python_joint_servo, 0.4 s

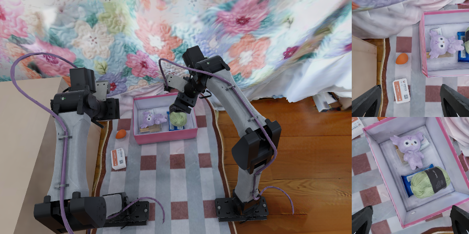R joints 24 109 114 -76 -20 -44, 362 -8 258, 15 44 -88, 95 -32 0, 82. L joints 5 78 86 -71 3 3, 307 251 293, 46 0 -89, 3 -100 2, 63. Camera -80 8 890, 51 0 -86, -4 -100 -2
right.servo_j([0.412, 1.898, 1.985, -1.319, -0.352, -0.768])
right.gripper.move(0.082)
left.servo_j([0.089, 1.354, 1.508, -1.244, 0.046, 0.046])
left.gripper.move(0.063)

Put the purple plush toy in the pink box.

finish()
